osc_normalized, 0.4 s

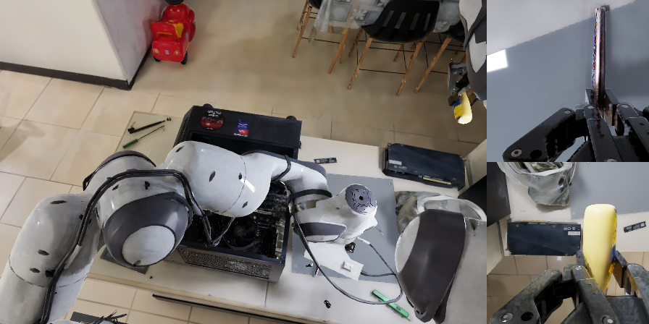R 626 -445 429, 0 1 -100, 0 100 1, 32. L 378 -247 23, 0 0 -100, 22 97 1, 14. Camera 56 -62 966, 51 10 -85, 19 -98 0

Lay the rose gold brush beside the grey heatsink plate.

[0.000, 0.000, 0.000, 0.000, 0.000, 0.000, 1.00, 0.139, 0.050, 0.377, 0.000, 0.000, 0.000, 0.99]
